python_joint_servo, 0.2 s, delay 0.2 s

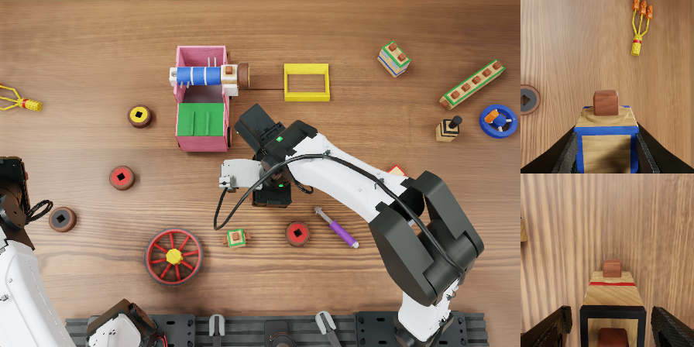R joints 42 111 74 -46 -10 -48, 268 19 57, -2 22 -98, 100 -2 -2, 52. L joints 35 62 58 -45 -1 -60, 243 431 236, 53 40 -75, 82 -2 57, 31. Camera 20 23 905, 32 0 -95, -2 -100 -1
right.servo_j([0.724, 1.931, 1.300, -0.802, -0.182, -0.833])
right.gripper.move(0.052)
left.servo_j([0.616, 1.077, 1.010, -0.783, -0.012, -1.049])
left.gripper.move(0.031)

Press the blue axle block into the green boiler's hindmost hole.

right.servo_j([0.683, 1.877, 1.423, -0.965, -0.177, -0.808])
right.gripper.move(0.053)
left.gripper.move(0.000)
